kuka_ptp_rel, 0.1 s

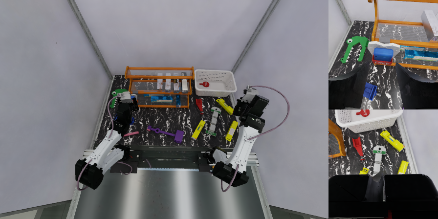R joints -28 55 69 -50 -14 -10, 252 -398 294, 80 -16 -58, -19 -98 -1, 0. L joints -20 50 34 3 -24 -6, 322 263 238, 98 9 -19, 10 -100 1, 59. Camera -152 17 975, 49 2 -87, 3 -100 -1

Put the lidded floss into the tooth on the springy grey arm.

L: PTP_REL {A1 0.15, A2 -1.90, A3 1.43, A4 -3.74, A5 0.54, A6 0.07}
L: GRIP(59.9)
